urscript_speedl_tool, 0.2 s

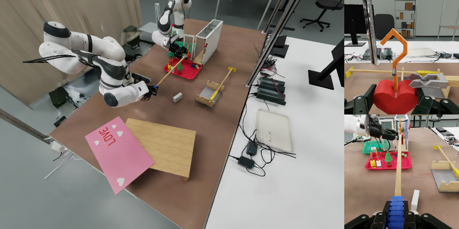R -124 616 663, 45 50 74, 86 -1 -52, 24. L 120 636 1056, 82 25 -51, -52 -2 -85, 66. Camera 864, -2 81 59, 100 2 0

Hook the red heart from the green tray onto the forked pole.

speedl(in_tool([0.000, 0.000, 0.000, 0.00, 0.00, 0.00]), a=5) # right
rq_move(254) # right
speedl(in_tool([-0.001, 0.003, 0.000, 0.00, 0.00, 0.00]), a=5) # left
rq_move(179) # left
